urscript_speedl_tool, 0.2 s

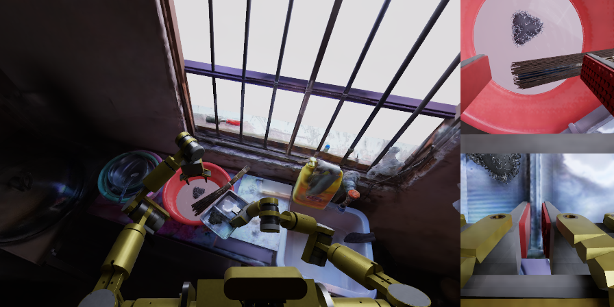R 12 1055 439, -35 92 19, 64 8 76, 10. L -161 1017 629, 4 100 8, 99 -5 13, 79. Camera 1396, 0 78 62, 100 0 0

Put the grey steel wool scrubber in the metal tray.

speedl(in_tool([0.000, 0.000, 0.000, 0.00, 0.00, 0.00]), a=5) # right
rq_move(255) # right
speedl(in_tool([0.100, -0.052, 0.187, 0.02, 0.12, 0.42]), a=5) # left
rq_move(7) # left
